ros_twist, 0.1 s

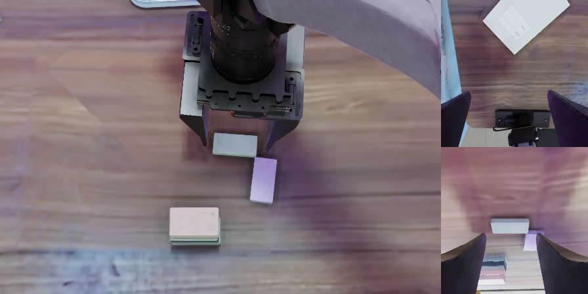R 260 -51 28, -2 0 -100, -7 -100 0, 57. L 274 359 306, 45 1 -89, 3 -100 0, 87. Camera 0 -28 708, 34 -1 -94, 1 -100 1

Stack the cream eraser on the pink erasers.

right_twist: {linear: {x: 0.000, y: 0.007, z: -0.019}, angular: {x: 0.00, y: 0.00, z: 0.00}}
right_gripper: {position: 0.058}
left_twist: {linear: {x: 0.000, y: 0.000, z: 0.000}, angular: {x: 0.00, y: 0.00, z: 0.00}}
left_gripper: {position: 0.087}
